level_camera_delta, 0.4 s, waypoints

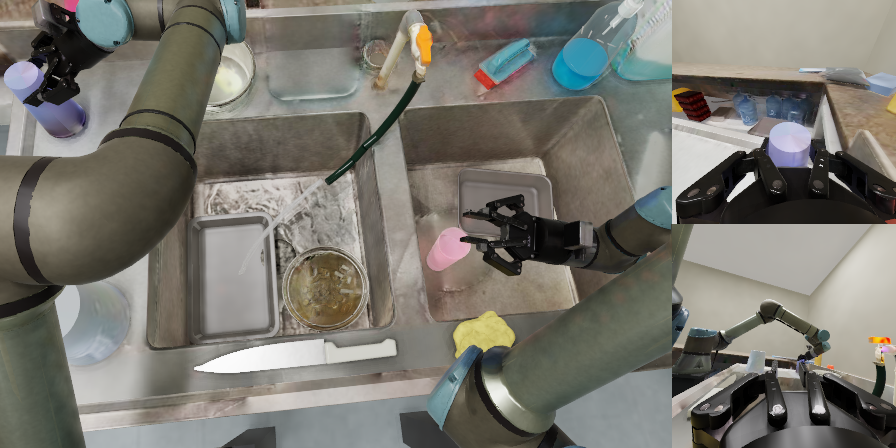R 247 732 242, -97 -25 7, 11 -14 98, 37. L -515 751 503, -83 47 -31, -35 0 94, 63. Camera 1175, 4 95 32, 100 -4 0

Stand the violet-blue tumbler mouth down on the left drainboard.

R500500500500500500499 L501505500500500502524
